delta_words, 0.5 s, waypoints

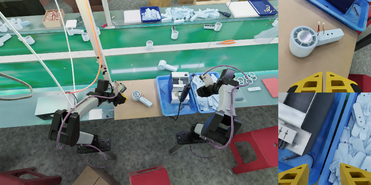R 376 801 453, -24 87 43, 90 4 43, 33. L -100 842 422, 79 58 20, 47 -35 -81, 0. Camera 962, -1 88 48, 100 2 0

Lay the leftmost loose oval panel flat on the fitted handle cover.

R right 47 down 69 away 120 tipaway 5 ccw 12 tipleft 1 close 1 L right 0 tipaway 0
